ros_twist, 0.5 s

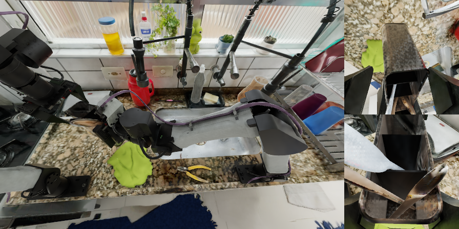R 162 210 179, 46 88 -13, 88 -47 -2, 63. L 206 312 222, 18 -4 -98, 90 -39 18, 86. Camera -83 0 561, 60 -7 -79, -7 -100 3

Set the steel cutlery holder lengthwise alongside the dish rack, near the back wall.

right_twist: {linear: {x: 0.016, y: -0.140, z: 0.023}, angular: {x: -0.01, y: 0.00, z: -0.03}}
right_gripper: {position: 0.023}
left_twist: {linear: {x: 0.034, y: 0.066, z: 0.031}, angular: {x: -0.14, y: -0.24, z: -0.01}}
left_gripper: {position: 0.087}
